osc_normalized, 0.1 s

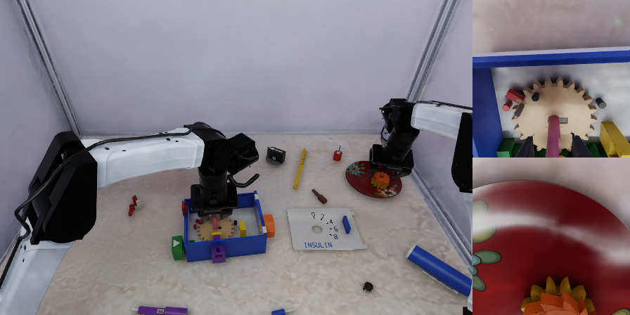R 495 -419 44, 20 -6 -98, -26 -97 1, 58. L 314 64 80, 17 4 -98, 10 -99 -2, 28. Camera -169 10 665, 77 0 -64, 0 -100 0

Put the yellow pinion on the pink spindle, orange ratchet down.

[0.003, -0.001, -0.007, 0.000, 0.000, 0.000, -0.22, 0.003, -0.002, 0.023, -0.008, 0.004, 0.000, 0.39]
